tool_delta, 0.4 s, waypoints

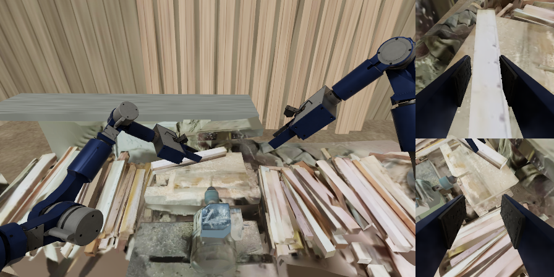R 204 307 490, -49 82 29, 50 -1 87, 42. L -43 455 609, 73 62 28, 36 0 -93, 33. Base. Camera 494, 0 53 85, 100 -1 0

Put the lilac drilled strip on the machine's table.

R500500500500500500499 L495501504500500500468
